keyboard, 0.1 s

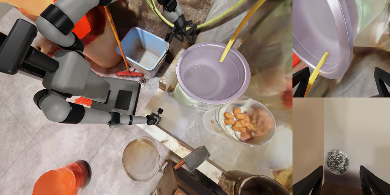R -33 1016 45, -6 95 31, 83 22 -51, 51. L 181 511 463, 52 77 -37, -42 60 68, 88. Camera 1063, -12 97 23, 99 12 0

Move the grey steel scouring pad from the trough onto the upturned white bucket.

R> a1 f2 w1 x1 L> z2
